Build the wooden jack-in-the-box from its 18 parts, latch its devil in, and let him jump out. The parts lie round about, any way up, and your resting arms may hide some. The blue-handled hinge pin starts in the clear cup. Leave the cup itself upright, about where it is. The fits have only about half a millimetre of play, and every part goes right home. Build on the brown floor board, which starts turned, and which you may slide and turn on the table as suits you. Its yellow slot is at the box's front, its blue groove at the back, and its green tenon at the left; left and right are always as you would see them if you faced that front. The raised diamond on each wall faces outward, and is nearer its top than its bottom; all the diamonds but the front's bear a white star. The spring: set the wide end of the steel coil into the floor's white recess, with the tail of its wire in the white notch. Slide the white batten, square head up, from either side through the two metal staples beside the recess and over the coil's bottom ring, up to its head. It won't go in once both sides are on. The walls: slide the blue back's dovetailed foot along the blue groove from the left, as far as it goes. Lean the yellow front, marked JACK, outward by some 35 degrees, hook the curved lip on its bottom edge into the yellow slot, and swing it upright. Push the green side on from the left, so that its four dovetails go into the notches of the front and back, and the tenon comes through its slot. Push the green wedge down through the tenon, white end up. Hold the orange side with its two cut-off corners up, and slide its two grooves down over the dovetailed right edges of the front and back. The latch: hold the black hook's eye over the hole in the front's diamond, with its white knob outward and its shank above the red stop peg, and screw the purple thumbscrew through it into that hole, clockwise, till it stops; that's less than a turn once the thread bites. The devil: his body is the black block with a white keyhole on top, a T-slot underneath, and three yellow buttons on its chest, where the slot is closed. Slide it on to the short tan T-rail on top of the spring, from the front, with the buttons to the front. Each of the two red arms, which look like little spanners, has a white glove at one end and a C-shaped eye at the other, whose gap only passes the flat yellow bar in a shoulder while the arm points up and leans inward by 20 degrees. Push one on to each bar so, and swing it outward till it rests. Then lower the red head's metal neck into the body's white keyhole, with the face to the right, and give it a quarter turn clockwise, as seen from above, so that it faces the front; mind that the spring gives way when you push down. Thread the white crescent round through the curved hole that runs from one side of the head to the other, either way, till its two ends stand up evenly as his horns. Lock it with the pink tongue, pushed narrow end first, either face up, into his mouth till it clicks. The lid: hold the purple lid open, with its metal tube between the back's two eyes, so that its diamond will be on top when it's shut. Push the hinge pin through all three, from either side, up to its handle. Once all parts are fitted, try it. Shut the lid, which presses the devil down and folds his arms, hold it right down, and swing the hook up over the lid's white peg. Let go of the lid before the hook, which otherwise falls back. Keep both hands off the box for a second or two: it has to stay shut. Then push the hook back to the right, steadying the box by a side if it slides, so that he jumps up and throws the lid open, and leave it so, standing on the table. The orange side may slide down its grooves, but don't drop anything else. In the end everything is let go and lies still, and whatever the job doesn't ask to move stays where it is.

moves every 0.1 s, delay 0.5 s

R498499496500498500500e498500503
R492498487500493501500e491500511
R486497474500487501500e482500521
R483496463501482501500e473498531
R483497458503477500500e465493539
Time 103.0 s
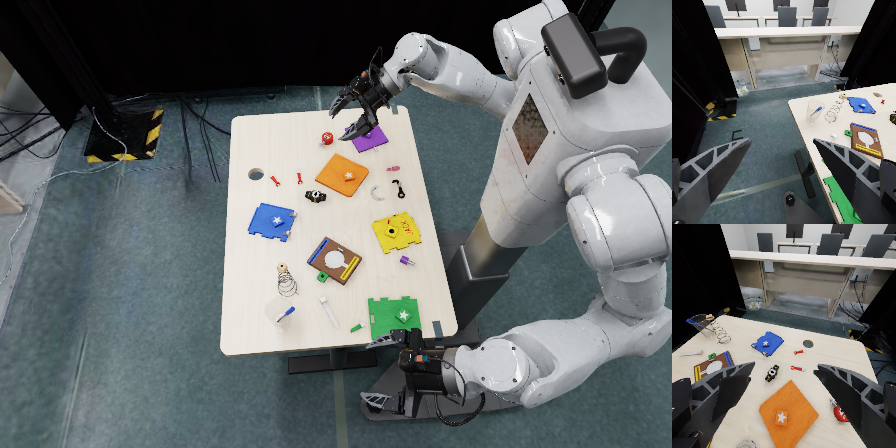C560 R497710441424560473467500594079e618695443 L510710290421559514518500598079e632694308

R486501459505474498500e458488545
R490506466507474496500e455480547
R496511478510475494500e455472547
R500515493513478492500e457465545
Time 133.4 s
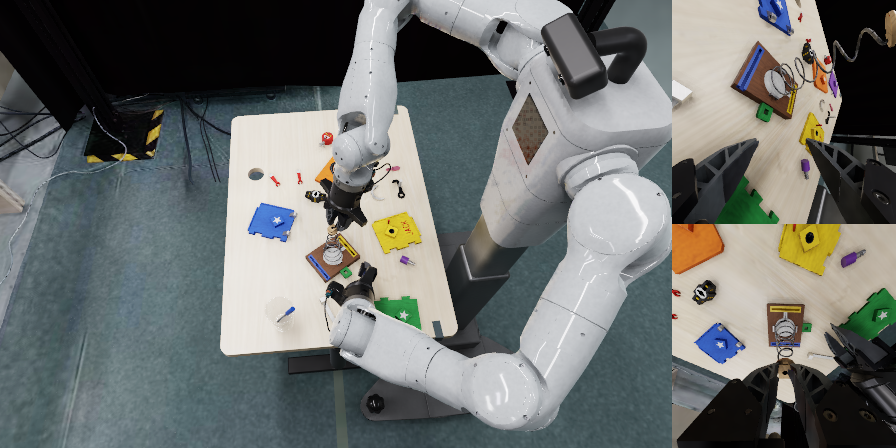C560 R495727376479597484561500421015e525626453 L512756358507564576539428557060e561667273

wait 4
R500504500500503500490
R500507500500506499490
R501508501500506499490
R500506500500504499490
R501503500
hold
hold
hold
R500501500
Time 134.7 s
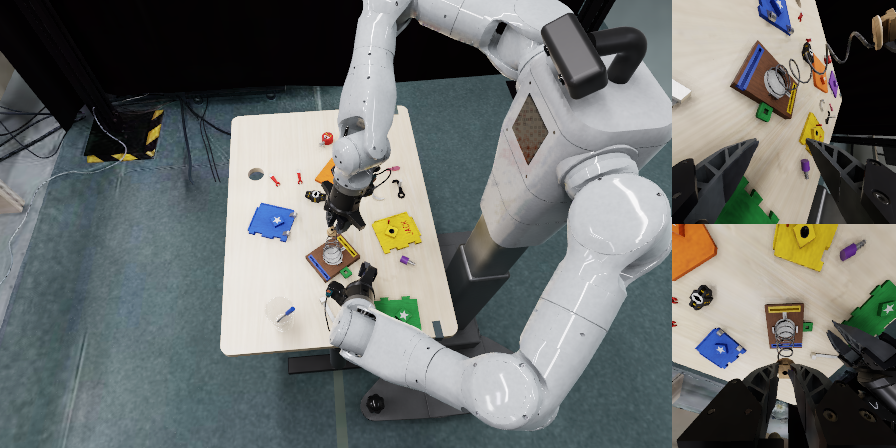C560 R494730376479597485556500417015e525627452 L512756358507564576539428557060e561667273

R500502500
R499503500
R499504499
R500504499
R500504500
R501503500
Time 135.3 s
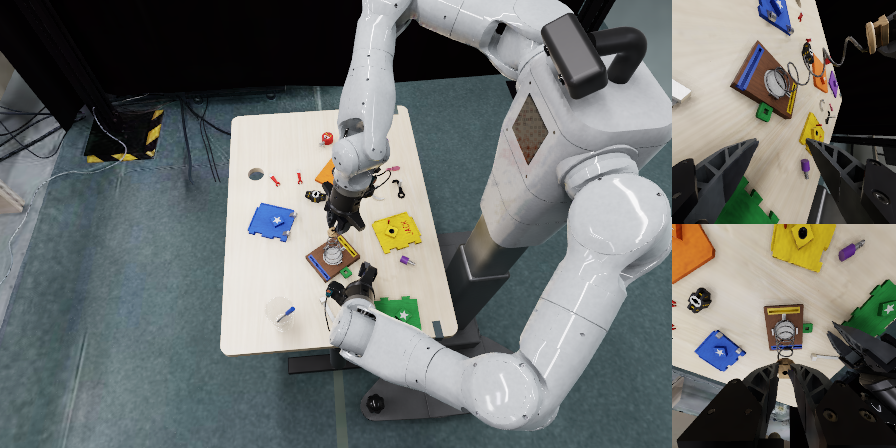C560 R495731376479597486555499416015e525628452 L512756358507564576539428557060e561667273

hold
hold
hold
R501501501500500500514
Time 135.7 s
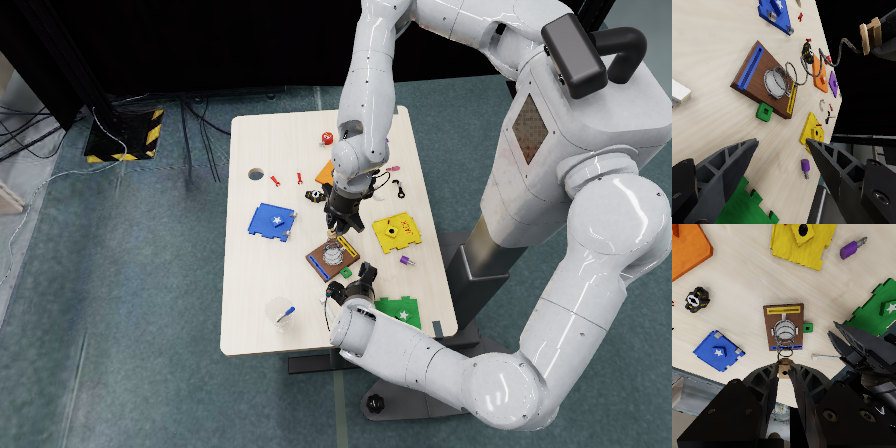C560 R494732376479597485555499416015e524629452 L512756358507564576539428557060e561667273

R500501501500500500510
R500501501501500500508
hold
hold
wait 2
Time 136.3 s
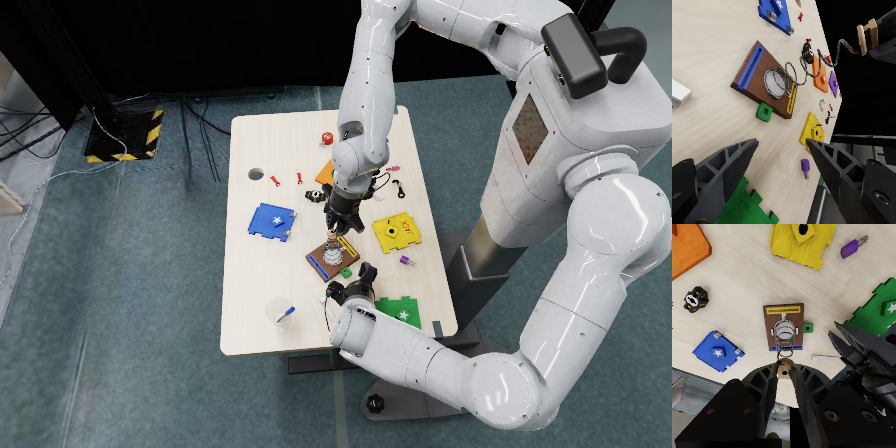C560 R494732376479597485555499416021e524629451 L512756358507564576539428557060e561667273

hold
hold
hold
hold
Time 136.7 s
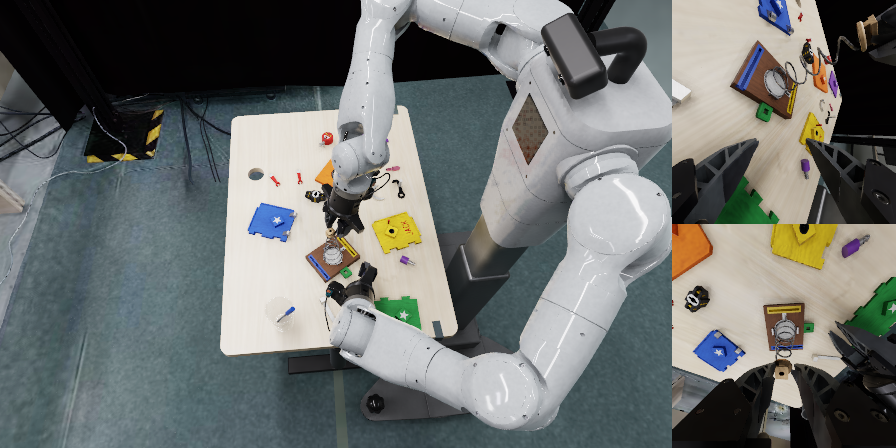C560 R494732376479597486555500416025e524629451 L512756358507564576539428557060e561667273

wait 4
R501496500 L500491500
R502494500 L500483500
R501493500 L498483500
R501488501 L498481500500500501463
R502482501 L499477500500500501463
R500484500 L498483500500500501476
R498489499 L499493500500500500495
R499492499
R499493499
